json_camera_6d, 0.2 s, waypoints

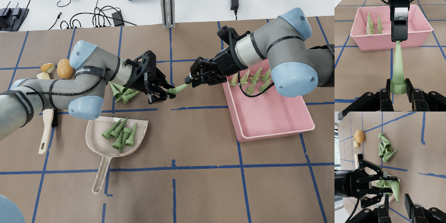R 78 -94 678, -69 32 65, 72 26 64, 32. L 14 -66 733, 76 25 60, 3 91 -42, 31. Camera 797, -5 -41 -91
{"right": {"position": [0.078, -0.094, 0.678], "rotation": [-0.032, -0.911, 0.412, 0.721, 0.265, 0.641], "gripper": 0.032}, "left": {"position": [0.014, -0.066, 0.733], "rotation": [0.652, -0.332, -0.682, 0.028, 0.909, -0.416], "gripper": 0.031}}

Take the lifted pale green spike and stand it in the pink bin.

{"right": {"position": [0.059, -0.085, 0.696], "rotation": [-0.031, -0.909, 0.417, 0.719, 0.270, 0.641], "gripper": 0.028}, "left": {"position": [0.014, -0.066, 0.733], "rotation": [0.651, -0.333, -0.682, 0.028, 0.909, -0.416], "gripper": 0.000}}
